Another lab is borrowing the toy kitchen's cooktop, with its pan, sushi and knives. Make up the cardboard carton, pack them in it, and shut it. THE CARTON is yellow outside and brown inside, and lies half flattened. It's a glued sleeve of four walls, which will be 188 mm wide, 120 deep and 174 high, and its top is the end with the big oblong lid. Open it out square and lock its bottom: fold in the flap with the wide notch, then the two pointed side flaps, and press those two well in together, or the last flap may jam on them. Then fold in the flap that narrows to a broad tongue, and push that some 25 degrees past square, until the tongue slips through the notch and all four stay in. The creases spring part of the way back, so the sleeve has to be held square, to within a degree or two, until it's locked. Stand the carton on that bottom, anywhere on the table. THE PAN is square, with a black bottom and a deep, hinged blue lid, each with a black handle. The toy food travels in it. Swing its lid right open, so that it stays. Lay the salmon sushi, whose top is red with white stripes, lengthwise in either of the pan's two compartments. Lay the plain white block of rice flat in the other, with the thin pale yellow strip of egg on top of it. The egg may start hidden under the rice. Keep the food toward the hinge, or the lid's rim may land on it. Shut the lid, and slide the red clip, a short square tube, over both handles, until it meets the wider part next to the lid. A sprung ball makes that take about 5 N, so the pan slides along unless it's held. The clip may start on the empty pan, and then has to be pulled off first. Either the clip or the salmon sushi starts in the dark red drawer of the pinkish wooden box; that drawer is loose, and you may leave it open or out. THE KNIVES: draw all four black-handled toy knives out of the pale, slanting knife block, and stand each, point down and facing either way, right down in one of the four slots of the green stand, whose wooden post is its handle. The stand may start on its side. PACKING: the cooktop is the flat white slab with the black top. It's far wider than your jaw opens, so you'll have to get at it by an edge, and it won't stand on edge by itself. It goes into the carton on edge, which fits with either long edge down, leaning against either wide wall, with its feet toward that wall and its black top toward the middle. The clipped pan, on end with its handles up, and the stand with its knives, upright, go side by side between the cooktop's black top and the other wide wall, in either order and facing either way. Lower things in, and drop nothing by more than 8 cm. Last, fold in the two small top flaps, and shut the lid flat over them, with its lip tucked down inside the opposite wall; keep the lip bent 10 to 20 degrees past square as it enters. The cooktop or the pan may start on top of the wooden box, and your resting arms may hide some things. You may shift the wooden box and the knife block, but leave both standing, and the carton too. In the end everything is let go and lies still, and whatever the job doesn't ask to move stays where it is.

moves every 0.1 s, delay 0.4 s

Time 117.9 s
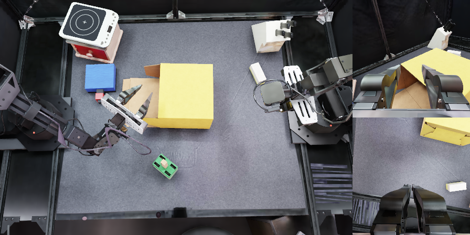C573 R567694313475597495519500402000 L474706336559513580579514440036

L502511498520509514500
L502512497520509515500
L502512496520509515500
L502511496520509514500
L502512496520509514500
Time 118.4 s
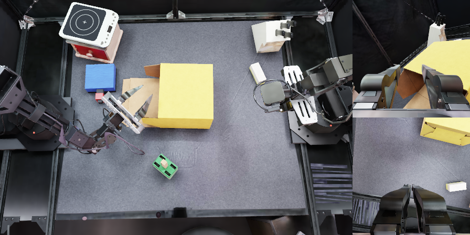C573 R567694313475597495519500402000 L474709338566505575565544439036

L501512496520509514500
L501513496521509514500
L501513496521509514500
L501513496521509514500
L502513496521509514500
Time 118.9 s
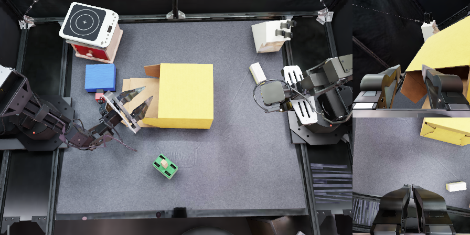C573 R567694313475597495519500402000 L474711338574501567546571447036

L501514497521508514500
L501514497521509514500
L501514497521509514500
L501515497520508514500
L501511496514506509500
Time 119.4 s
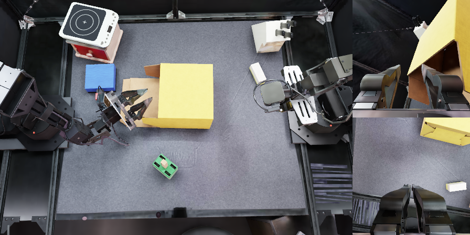C573 R567694313475597495519500402000 L475714339582500558525590465036

L503510497511505507500
L504509498511504507500
L505510500512504507500
L506509500512504507500
L505508499509503505500
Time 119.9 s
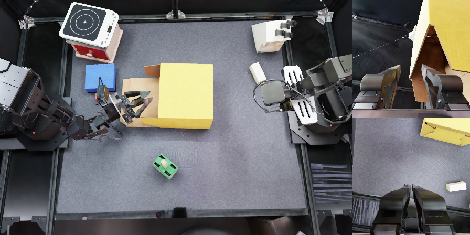C573 R567694313475597495519500402000 L476717339587501550507599485036

L502506497506502503500
L501504496504502502500
L501503496503501502500
L501504496503501502500
L501503496503501502500
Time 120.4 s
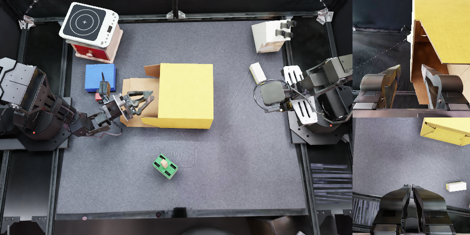C573 R567694313475597495519500402000 L477719340588502547500600497036

L501503497
L501501497
L501500497
L501500496
L501500498
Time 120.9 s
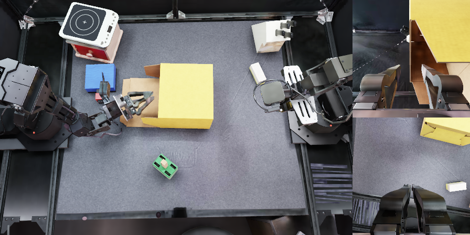C573 R567694313475597495519500402000 L477720340588502547498600499036

hold
hold
hold
hold
L508500503
